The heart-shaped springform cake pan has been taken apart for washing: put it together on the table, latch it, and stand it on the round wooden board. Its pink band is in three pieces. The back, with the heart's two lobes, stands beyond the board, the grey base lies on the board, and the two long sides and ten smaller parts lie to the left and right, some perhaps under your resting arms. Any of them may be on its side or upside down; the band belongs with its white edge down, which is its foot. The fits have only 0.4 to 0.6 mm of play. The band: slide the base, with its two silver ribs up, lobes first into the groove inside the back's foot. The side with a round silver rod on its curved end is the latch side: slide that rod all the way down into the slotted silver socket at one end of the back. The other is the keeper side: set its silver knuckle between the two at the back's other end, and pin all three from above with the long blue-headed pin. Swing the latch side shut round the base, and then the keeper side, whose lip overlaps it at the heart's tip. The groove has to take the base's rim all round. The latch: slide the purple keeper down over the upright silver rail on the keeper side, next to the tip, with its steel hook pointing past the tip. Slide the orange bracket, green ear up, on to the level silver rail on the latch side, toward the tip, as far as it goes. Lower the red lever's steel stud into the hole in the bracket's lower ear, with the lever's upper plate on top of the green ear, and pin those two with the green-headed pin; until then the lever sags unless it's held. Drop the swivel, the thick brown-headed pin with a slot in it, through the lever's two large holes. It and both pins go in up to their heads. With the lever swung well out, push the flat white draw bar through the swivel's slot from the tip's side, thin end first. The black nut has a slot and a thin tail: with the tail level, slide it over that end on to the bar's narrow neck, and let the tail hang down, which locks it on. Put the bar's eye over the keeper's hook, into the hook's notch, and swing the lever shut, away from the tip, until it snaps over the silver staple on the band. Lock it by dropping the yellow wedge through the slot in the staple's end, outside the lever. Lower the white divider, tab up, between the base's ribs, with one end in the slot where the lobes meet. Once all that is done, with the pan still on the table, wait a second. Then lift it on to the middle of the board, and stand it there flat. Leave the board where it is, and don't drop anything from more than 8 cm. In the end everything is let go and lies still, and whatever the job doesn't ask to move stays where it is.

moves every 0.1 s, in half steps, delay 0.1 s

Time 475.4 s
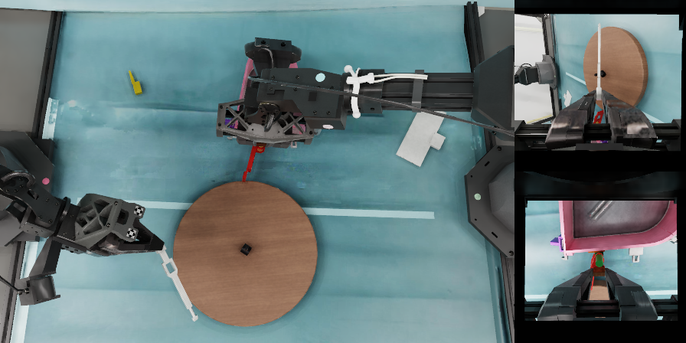C574 R505689317499600505600501494017 L468668269576558472438578492007

L504534516461486520494
L503534514462484523494
L502536513466488526494
L501534511469490527494
L505530511469490527494
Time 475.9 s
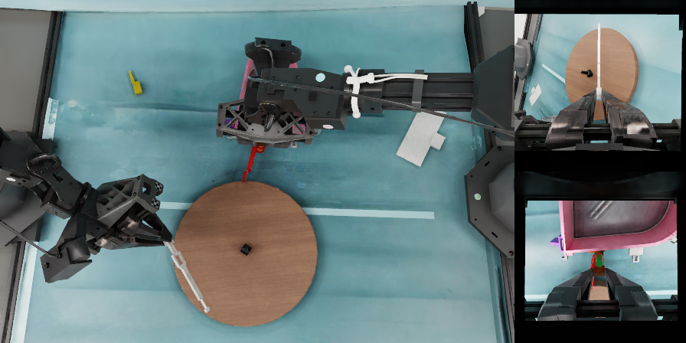C574 R505689317499600505600501494017 L470674272571561464429561465007

L508528512470490529494
L508528512470490530494
L507530510470490530494
L506530508471490532494
L506532508474490533494
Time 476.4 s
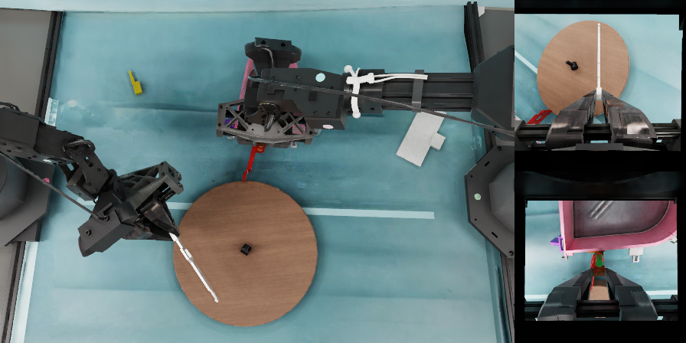C574 R505689317499600505600501494017 L471680274559567455422532446007

L505532506478492531494
L504524504484494521494
L502516504489496514494
L501510502494498510494
L501506502495498507494
